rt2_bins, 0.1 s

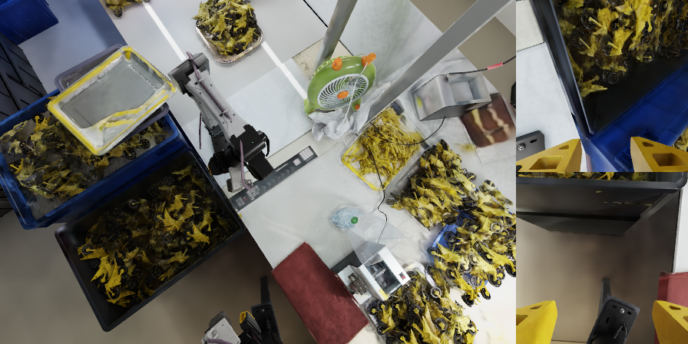R -70 -247 248, -16 37 -91, 91 41 0, 63. L -18 203 170, -62 -5 -78, -77 -16 62, 31. Camera 71 20 955, 5 18 -98, 97 -26 0

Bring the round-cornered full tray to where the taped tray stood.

0 128 128 128 128 128 128 82 138 130 126 130 123 136 162
